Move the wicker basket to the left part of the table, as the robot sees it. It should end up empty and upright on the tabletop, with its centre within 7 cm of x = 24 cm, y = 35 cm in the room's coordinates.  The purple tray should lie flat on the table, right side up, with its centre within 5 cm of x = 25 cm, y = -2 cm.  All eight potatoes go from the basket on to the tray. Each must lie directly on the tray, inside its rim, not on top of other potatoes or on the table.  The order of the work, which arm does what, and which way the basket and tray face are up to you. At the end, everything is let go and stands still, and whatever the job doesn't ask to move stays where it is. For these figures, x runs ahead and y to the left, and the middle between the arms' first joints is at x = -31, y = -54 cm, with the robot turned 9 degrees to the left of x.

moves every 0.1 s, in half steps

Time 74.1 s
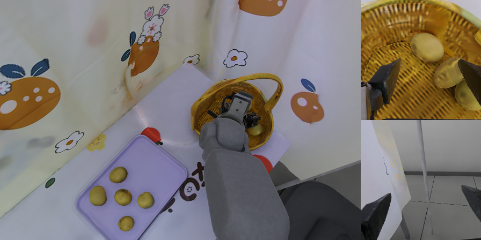C566 R624643379415528545547501588089e744652279 L548677339537569562589494454070e524574218

L501502506
hold
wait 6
L505516515501498497500
L511530528502494495500
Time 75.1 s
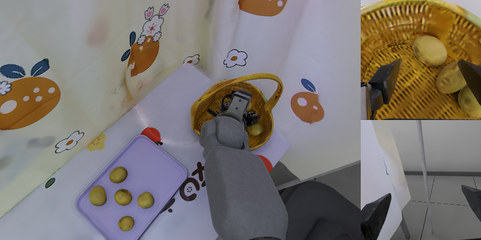C566 R624643379415528545547501588089e744652279 L548678342536569563589494455070e524575220

L517542534502494495500
L518542536
L516534530
L511526524e503530521
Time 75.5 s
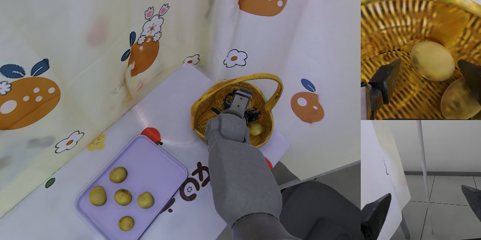C566 R624643379415528545547501588089e744652279 L552686348536568564590493457070e524581227

L504514514500498500468e499520507
L502506505499498498468
L501502502500500500476
L500502500500500500488
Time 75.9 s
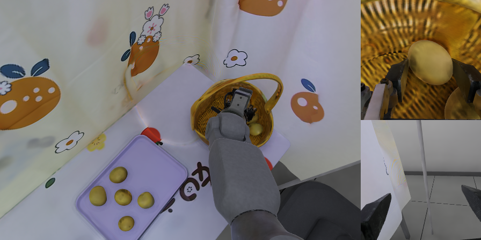C566 R624643379415528545547501588089e744652279 L552687350536568564590492458051e524583227

L495482485500498500488
L490464469500496500488
L473444444500494500490
L463438427500492500490
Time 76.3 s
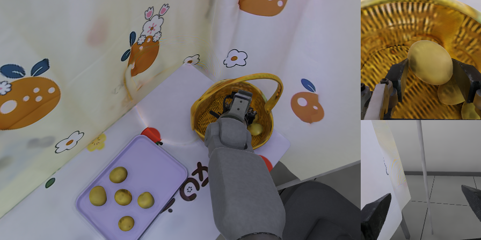C566 R624643379415528545547501588089e744652279 L548680342533568566592492461051e523579218

L458448431502490499490e493484402
L464460444502492499490e497498416
L465466452501492497490
L478476470
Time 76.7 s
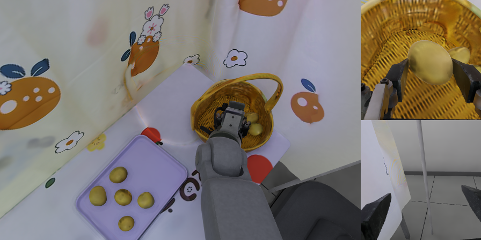C566 R624643379415528545547501588089e744652279 L539672331529567568594492468051e522576202

L470478472500496500490
L460476461500494500490
L444470455500490500490e508504435
L464482470500494500490e504508456
